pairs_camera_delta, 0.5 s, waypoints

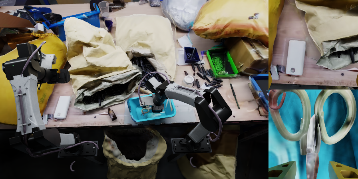R 121 105 955, -11 47 88, -7 -88 46, 34. L -373 -53 756, -1 7 100, 100 -6 1, 94. Camera 926, -2 -50 -87

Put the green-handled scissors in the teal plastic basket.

R: position x=+6 y=+14 z=+13 rotation rx=-1.1 ry=+1.4 rz=+0.5 grip=-34
